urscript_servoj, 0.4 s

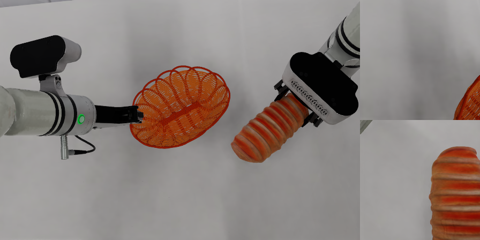R joints 49 107 -82 -56 -143 -96 67, 390 -200 103, 0 16 -99, 80 60 10, 51. L joints -32 -111 99 67 126 62 -189, 412 69 76, 27 -49 -83, -16 -87 47, 6. Camera 101 25 779, 39 -5 -92, -11 -99 0
servoj([0.8552, 1.8659, -1.4278, -0.9843, -2.5014, -1.6726, 1.1676]) # right
rq_move(41) # right
servoj([-0.5558, -1.9445, 1.7312, 1.1741, 2.2020, 1.0851, -3.3000]) # left
rq_move(230) # left

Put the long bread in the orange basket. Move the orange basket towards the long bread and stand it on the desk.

servoj([0.9553, 1.9881, -1.4829, -1.0931, -2.6342, -1.7170, 1.4930]) # right
rq_move(210) # right
servoj([-0.6644, -1.9534, 1.7212, 0.8769, 2.0306, 1.0533, -2.9478]) # left
rq_move(255) # left
